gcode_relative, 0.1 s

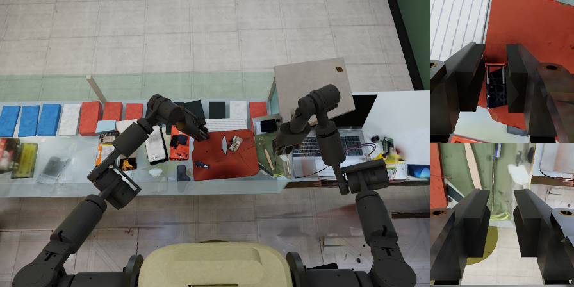R 465 -258 114, 0 0 -100, 9 -100 0, 19. L 578 35 26, 8 -43 -90, -98 -21 1, 16. Camera 27 -2 1254, 38 0 -92, -1 -100 0

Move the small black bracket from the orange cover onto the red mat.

T1 G91 G1 X0.0 Y0.0 Z0.0 A0.0 B0.0 C0.0 S20.5
T2 G91 G1 X-1.5 Y-1.7 Z0.2 A0.0 B0.1 C-0.2 S25.9
